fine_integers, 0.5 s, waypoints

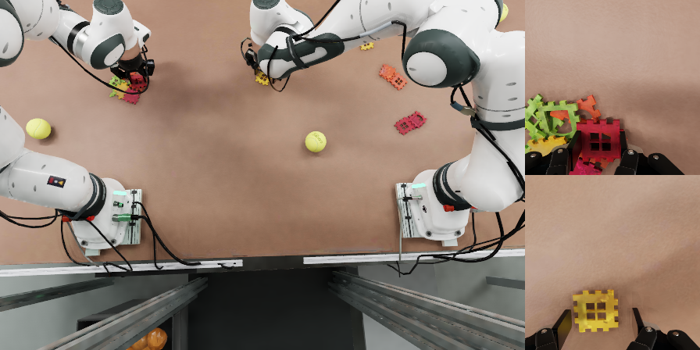R 422 -3 18, -3 0 -100, -52 -86 2, 69. L 424 445 18, -3 16 -99, 18 -97 -16, 44. Camera -168 23 1052, 22 -1 -97, -3 -100 0
42249,-268,1818,30142,-8386,-493,6852,42386,44502,1802,-29664,-2706,178,4374

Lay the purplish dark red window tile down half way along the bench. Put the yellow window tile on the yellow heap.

42804,-71,1242,30281,-8290,24,6914,42387,44519,1801,-29667,-2705,183,331
